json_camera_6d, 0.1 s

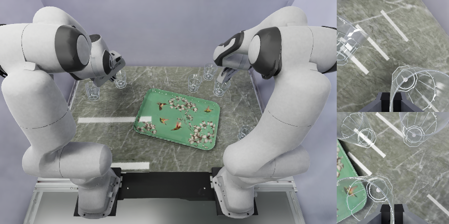R 330 -181 1053, -9 60 80, 71 -52 47, 4. L -310 -186 1048, 5 46 89, 65 -69 32, 4. Camera 935, 2 -51 -86
{"right": {"position": [0.330, -0.181, 1.053], "rotation": [-0.697, -0.610, 0.377, 0.712, -0.522, 0.470], "gripper": 0.004}, "left": {"position": [-0.310, -0.186, 1.048], "rotation": [-0.759, -0.560, 0.332, 0.649, -0.689, 0.323], "gripper": 0.004}}

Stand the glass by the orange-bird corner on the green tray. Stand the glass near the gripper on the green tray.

{"right": {"position": [0.304, -0.165, 1.038], "rotation": [-0.759, -0.563, 0.325, 0.645, -0.588, 0.487], "gripper": 0.000}, "left": {"position": [-0.279, -0.160, 1.024], "rotation": [-0.795, -0.530, 0.295, 0.605, -0.724, 0.331], "gripper": 0.000}}
